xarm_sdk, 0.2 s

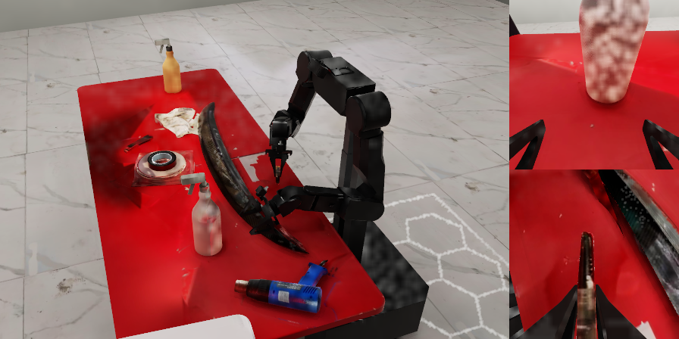R 231 -10 78, 26 58 -77, 93 -38 3, 18. L 441 238 91, 93 1 -38, 0 -100 -3, 99. Camera 875 1481 1208, -29 -77 -56, -94 35 0
right.set_servo_cartesian([231.2, -10.4, 78.4, 177.9, -39.4, 69.1])
right.set_gripper_position(152)
left.set_servo_cartesian([441.5, 237.6, 91.4, -175.5, -67.8, -4.0])
left.set_gripper_position(843)

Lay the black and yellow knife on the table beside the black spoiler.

right.set_servo_cartesian([217.3, -4.0, 38.6, 179.8, -33.7, 68.2])
right.set_gripper_position(0)
left.set_gripper_position(841)
